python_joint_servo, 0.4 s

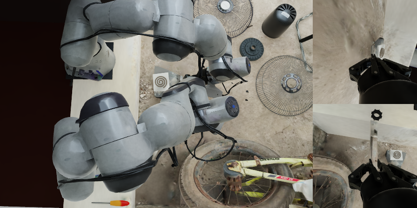R joints 10 17 10 -137 5 130 8, 351 -53 209, -42 -4 -91, -13 99 2, 23. L joints -8 51 2 -108 -10 114 -92, 377 142 66, -71 -6 -70, -70 -1 71, 2. Camera 245 -194 1438, 1 17 -99, 100 1 1
right.servo_j([0.172, 0.289, 0.177, -2.397, 0.083, 2.262, 0.136])
right.gripper.move(0.023)
left.servo_j([-0.137, 0.897, 0.027, -1.888, -0.167, 1.988, -1.600])
left.gripper.move(0.002)

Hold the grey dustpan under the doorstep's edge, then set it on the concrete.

right.servo_j([0.186, 0.685, 0.126, -2.246, 0.040, 2.542, 0.147])
right.gripper.move(0.000)
left.servo_j([-0.130, 1.006, 0.020, -1.809, -0.169, 2.030, -1.577])
left.gripper.move(0.000)
